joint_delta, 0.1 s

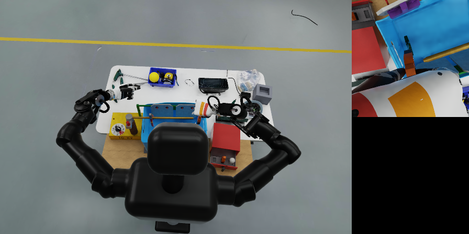R joints 75 -50 22 98 -123 17 32, 403 -119 311, 0 8 -100, 28 96 7, 14, tips -40 132 183, -44 170 202, -47 126 145, -65 132 133, -87 137 128. L joints -73 48 -6 -60 -15 -17 24, 549 220 341, 36 -93 9, 75 23 -62, 34, tips 36 104 197, 39 172 208, 41 119 149, 61 124 139, 84 127 136. Camera -169 -10 1284, 50 2 -87, 6 -100 2

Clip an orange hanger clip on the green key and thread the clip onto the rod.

R483517488495474479476486t500499500i500500500l500500500 L500500500500500500500506t500500500i500499500
